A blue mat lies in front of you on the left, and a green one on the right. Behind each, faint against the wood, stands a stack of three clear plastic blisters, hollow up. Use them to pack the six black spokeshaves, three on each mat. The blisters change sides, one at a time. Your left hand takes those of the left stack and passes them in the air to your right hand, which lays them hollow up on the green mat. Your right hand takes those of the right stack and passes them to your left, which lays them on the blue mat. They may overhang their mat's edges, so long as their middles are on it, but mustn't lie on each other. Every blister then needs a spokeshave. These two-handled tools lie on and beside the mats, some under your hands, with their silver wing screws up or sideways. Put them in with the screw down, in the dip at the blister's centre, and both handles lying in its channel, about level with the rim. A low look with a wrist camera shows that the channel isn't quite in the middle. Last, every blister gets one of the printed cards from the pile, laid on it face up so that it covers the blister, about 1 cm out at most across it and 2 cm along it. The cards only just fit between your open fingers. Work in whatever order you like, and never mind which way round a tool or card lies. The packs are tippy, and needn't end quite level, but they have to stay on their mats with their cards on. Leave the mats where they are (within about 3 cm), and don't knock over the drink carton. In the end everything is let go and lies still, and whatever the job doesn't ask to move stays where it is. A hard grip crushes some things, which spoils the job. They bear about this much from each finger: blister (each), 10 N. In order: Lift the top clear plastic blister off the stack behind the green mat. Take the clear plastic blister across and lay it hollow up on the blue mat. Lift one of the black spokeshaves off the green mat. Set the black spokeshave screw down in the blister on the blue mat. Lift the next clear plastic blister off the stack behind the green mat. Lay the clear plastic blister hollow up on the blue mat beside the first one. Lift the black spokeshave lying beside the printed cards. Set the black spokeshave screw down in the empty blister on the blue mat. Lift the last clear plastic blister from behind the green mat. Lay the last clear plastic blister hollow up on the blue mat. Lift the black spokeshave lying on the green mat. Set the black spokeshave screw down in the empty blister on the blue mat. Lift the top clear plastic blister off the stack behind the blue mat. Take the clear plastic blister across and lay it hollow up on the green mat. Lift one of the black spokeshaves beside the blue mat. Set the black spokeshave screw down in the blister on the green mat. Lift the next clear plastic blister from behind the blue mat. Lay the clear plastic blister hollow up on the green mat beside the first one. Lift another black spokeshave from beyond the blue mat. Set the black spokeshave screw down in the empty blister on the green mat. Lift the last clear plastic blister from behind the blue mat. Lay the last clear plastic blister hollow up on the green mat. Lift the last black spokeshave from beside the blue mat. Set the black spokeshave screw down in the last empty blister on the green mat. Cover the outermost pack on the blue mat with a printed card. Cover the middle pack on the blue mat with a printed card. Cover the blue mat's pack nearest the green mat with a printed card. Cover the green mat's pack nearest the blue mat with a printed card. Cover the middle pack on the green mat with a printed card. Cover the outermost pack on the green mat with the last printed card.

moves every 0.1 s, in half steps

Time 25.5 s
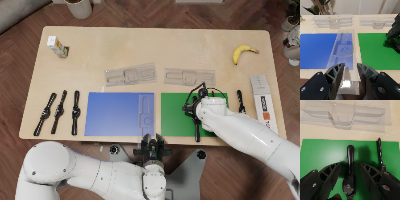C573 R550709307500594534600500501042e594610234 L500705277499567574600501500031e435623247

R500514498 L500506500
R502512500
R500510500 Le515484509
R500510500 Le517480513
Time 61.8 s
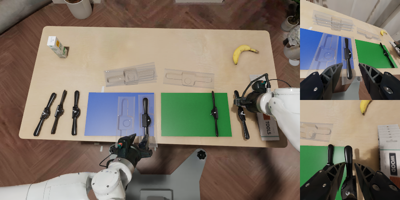C573 R593697310485593533599515503024e610604220 L490689274531568567594466491042e397618220

R444452504502500526490 L525482508492506476500
R442452504502500526490 L523480511494504476500
R446452503504502524490 L523480513496504476500
R440450502502500526490 L527480510494504476500
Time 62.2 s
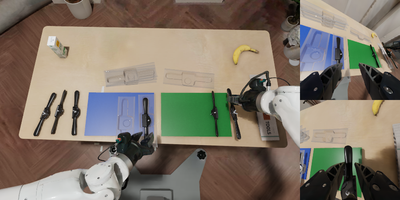C573 R581689310468589533594533502024e612603218 L496685276546564562585449489042e395616217

R442452504502500526490 L523484511493504478500
R442452506504500526490 L525482510494506476500
R440452502502500526490e502484496 L525482510494504476500
R444452502502502526490e502484498 L523484511495504478500
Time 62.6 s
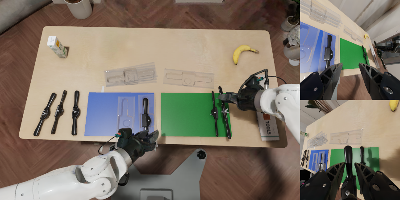C573 R569682309452582533587550501024e612602217 L502681277559557557575434489042e394616216

R444452504504500526490 L527482510494506476500
R438452502502500528490 L527480510492506474500
R446460503502502524490 L523484511493504478500
R444468502502500528490 L527480510494506474500
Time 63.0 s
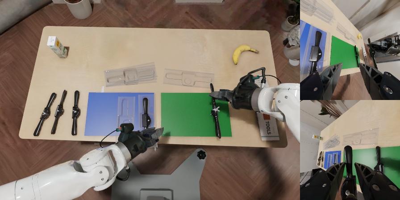C573 R557674309438571533576565501024e612601217 L508677279571548551561422489042e394617216

R436470500502500536490 L537476510492508466500
R438482500500502538490 L533478512490508465500
R440492498500502538490 L529482512490508465500e510530501
R442498498500500538490 L521488509490506467500e510532499
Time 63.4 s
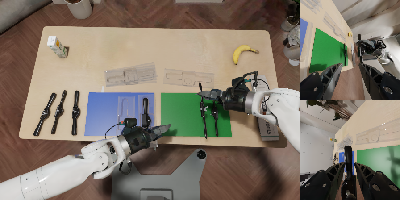C573 R545671309422552534556583501024e611606218 L515672281585531543538408492042e396620217

R442498498498500538490 L514492505490506465500
R446498499498502536490 L510496503490508465500
R452496501500502532490 L504500506492506470500
R466498500499500522490 L502502506495504480500
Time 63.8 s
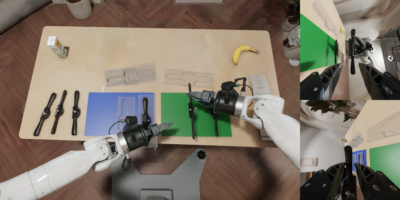C573 R535671308412533534535594500024e608612220 L517670281592513537516401496042e399625218

R472496502502500524490 L504500504493504480500
R474492502502502526490 L504496504492506476500
R476498500499502522490 L504498504495504478500
R486496503501500514490 L500500504497500488500
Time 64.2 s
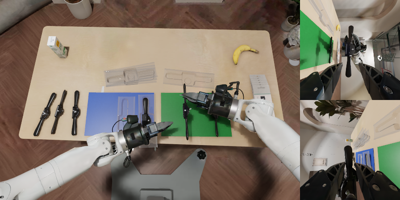C573 R530671308408519534520598500024e606617222 L518669281594501534501400499042e401629219

R488494505501500516490
R486490503502500524490
R488494501499500518490
R490498501499500512490
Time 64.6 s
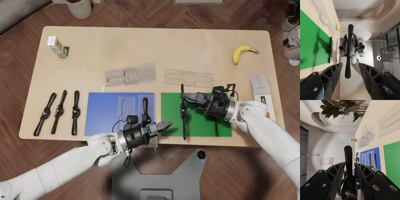C573 R528670308406508534509600499024e603621223 L518669281594500534500400499042e401629219

R490490503501502516490
R488494501501502514490
R488496503501500510490
R494492504502500506490
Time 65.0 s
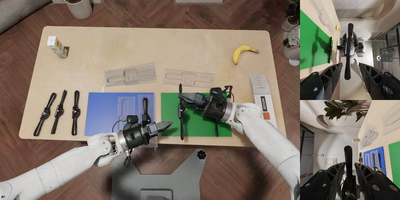C573 R526671308406502535501600499024e601624224 L518669282594500534500400500042e401629219

R498492504
R500490504
R500490504
R500490504
R500490504
R500492502
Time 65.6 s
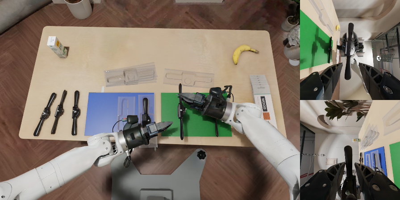C573 R526670308406501535501600499024e601624224 L518669282594500534500400500042e401629219

R500494502
R500496502
hold
hold
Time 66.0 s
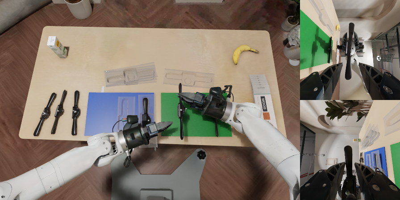C573 R526670308406500535500600500024e601624224 L518669282594500534500400500042e401629219

hold
L506502502
L510504501502500500500
L518506505506498500500
L524510506510498501500
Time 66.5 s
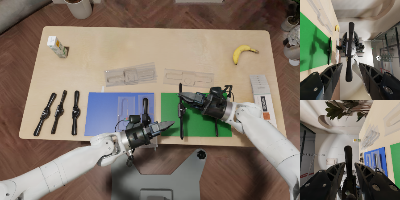C573 R526670308406500535500600500024e601624224 L521670282594499535500400497042e403631221

L526508504508500499500
L520506505
L514506503502498502500
L512504503
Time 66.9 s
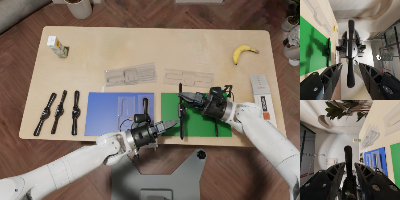C573 R526670308406500535500600500024e601624224 L524671284593498536500400494042e406633223

L514502501
L512500503
L508500505
L508500505
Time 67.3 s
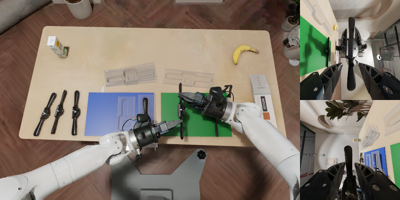C573 R526670308406500535500600500024e601624224 L527671284594498535500400494042e407634224

L508500505
L504500504
hold
hold
hold
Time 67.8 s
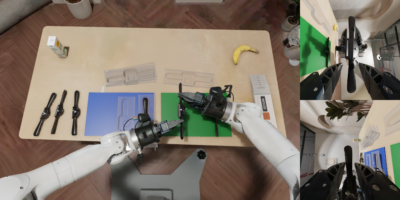C573 R526670308406500535500600500024e601624224 L528671284594498535500400494042e408634224

L500500502502500500460
L500500502502500500460
L500500500500500500473
L500500498500500500477
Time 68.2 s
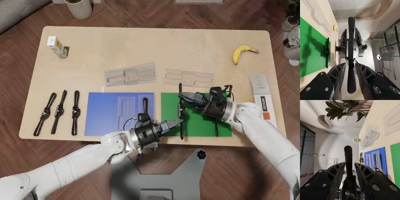C573 R526670308406500535500600500024e601624224 L528671284593498536500400493024e408634224

L500500498500500500477
L500500498500500500477
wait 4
R500500500500500500519
R500500500500500500519
R500500500500500500516
hold
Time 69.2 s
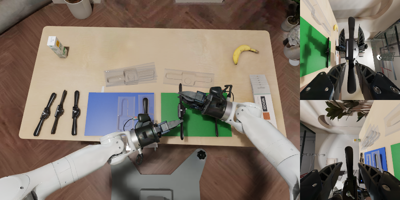C573 R526669308406500535500600500042e601624224 L528671284593498536500400493024e408634224

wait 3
R502500498
R506500498
R520502493 L498498502
R531502488
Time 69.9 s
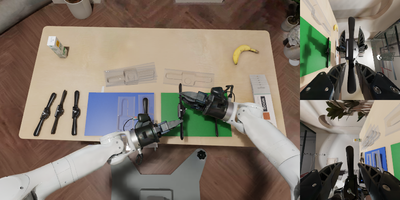C573 R528669307406500535500600500042e601624224 L527671284593498535500400493024e408634224

R539508489502498494500 L488500501
R540510491505494490500 L478500501
R534510504511490481500 L464506500501500508490
R527512510514486475500 L456508497499500514490
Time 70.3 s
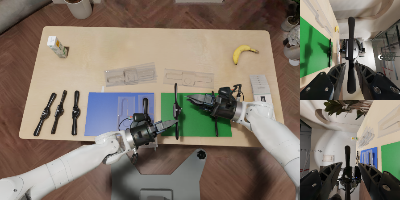C573 R535671306404507529509599506042e602622224 L522672284593501536504400493024e405632222

R515508511518482473500 L450512497499500522490
R511510511518482473500 L452516495500500528490
R509508509518482473500 L450516497500500532490
R506508508518482471500 L452518495498500534490
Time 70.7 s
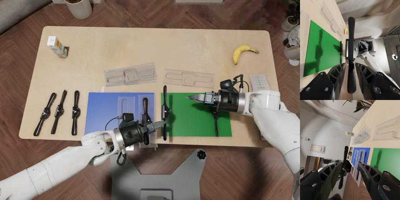C573 R537674307404524517527594521042e598619229 L511676284591522536525403495024e398624218

R506506504518482471500 L452516497498500536490
R508506501518480471500 L452516495500500536490
R510508503520480473500 L450516497500498534490e480478475
R510510507520482473500 L450518495498500534490e483482477
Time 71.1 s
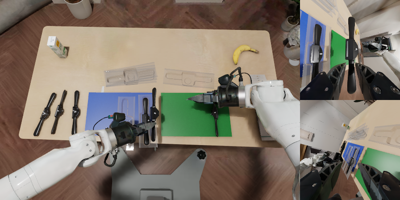C573 R539676307409541508541583538042e595614233 L501681283581546536550414496024e393618214

R513512509518482471500 L452516495498500534490
R513512511518480471500 L452516497500498536490
R511512513518480473500 L452514497500500536490
R513514513518482471500 L452516497500500534490
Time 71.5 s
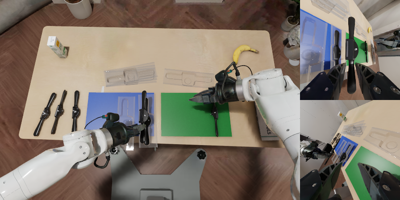C573 R542680309419559503551567554042e591610236 L490685282566566536571430497024e391614211

R515514513520482471500 L450516499500500534490
R515512513520480473500 L450518497498500536490
R513514515518480473500 L452516497500500536490
R515516517518480471500 L454516497500500534490
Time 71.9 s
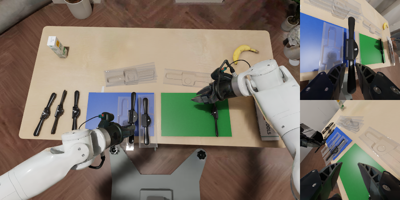C573 R545683311432574501554548569042e588606238 L479689282546581536587451498024e391612212

R517516519518480471500 L462516496498500534490
R517516521518480471500 L468514498498500536490
R518516525518482471500 L480508497498500534490
R518516527518482471500 L488506497498500534490
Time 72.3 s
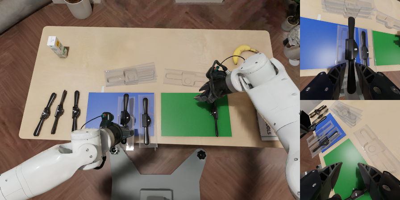C573 R549687316449586504551527582042e583603241 L471692282522591535597476499024e394613217

R518516529518480471500 L494504496500500532490e526522536
R518518533518480471500 L496504496500500528490e528522534
R516518535518480473500 L496504496498500524490
R516518535518480473500 L494504498497500522490
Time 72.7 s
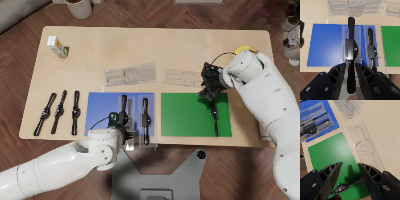C573 R553691322467594510542505591042e578602243 L469693281503594534600497500024e399616224

R516518533518480471500 L496502500499500512490
R514516527516482473500
R507508518511488483500
R505506514511488483500
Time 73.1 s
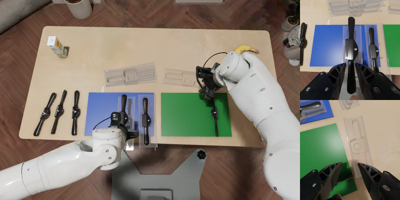C573 R556693328481597517532489594042e574602244 L469693281500594534600500500024e401616226

R507508518513486479500
R501506512509486483500e498500500
R503506512511486483500e502498500
R503508510513488481500 Le500488504
